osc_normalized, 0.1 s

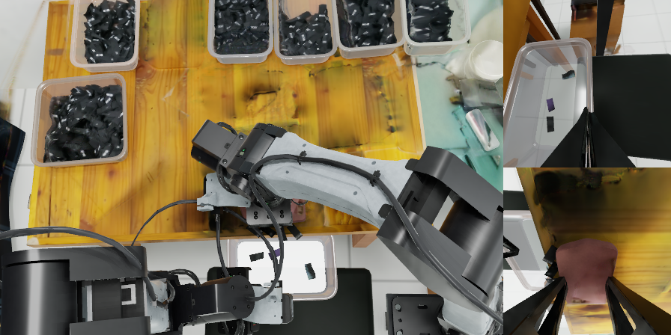R 183 21 20, 2 -3 -100, 100 5 2, 54. L 35 26 -47, 10 -63 -77, -99 -4 -10, 2. Camera -1 2 849, 28 6 -96, 2 -100 -6

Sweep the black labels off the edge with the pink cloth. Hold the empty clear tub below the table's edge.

[-0.017, -0.001, 0.000, 0.000, 0.000, 0.000, 0.38, 0.000, 0.000, 0.000, 0.000, 0.000, 0.000, 1.00]
